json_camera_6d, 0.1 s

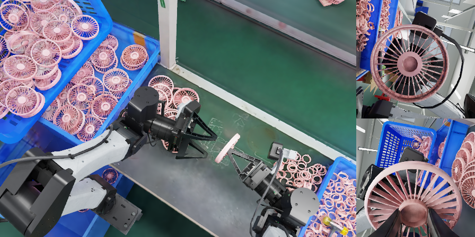R 136 89 684, -69 -67 27, 19 19 96, 25. L 70 66 681, 93 37 -8, 14 -52 -84, 95. Camera 868, 0 -38 -93
{"right": {"position": [0.136, 0.089, 0.684], "rotation": [0.694, -0.720, 0.005, 0.190, 0.190, 0.963], "gripper": 0.025}, "left": {"position": [0.070, 0.066, 0.681], "rotation": [0.351, -0.769, 0.534, 0.136, -0.522, -0.842], "gripper": 0.095}}

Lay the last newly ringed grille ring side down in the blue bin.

{"right": {"position": [0.135, 0.088, 0.682], "rotation": [0.693, -0.721, -0.005, 0.197, 0.182, 0.963], "gripper": 0.020}, "left": {"position": [0.070, 0.067, 0.681], "rotation": [0.352, -0.769, 0.533, 0.136, -0.522, -0.842], "gripper": 0.095}}
